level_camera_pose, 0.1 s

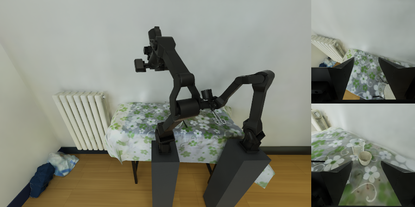R 262 464 779, -56 49 67, 77 0 64, 70. L -31 153 664, -25 56 79, 95 0 30, 60. Camera 520, 0 49 87, 100 0 0
R565616445444549567577500564070 L492538416475556579595500530060

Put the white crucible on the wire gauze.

R564616445443549566576500565071
